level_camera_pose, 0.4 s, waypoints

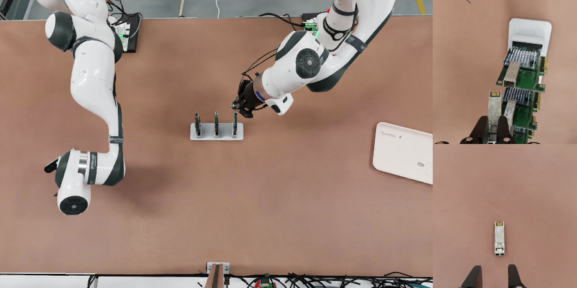R -569 971 265, -45 70 55, 77 0 64, 28. L 54 816 431, -42 89 16, 5 20 -98, 13. Camera 1042, -2 94 33, 100 2 0
R358743316455570555577500564028 L514704358458589516505520402013

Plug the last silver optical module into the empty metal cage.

L514702354458590516508521403000
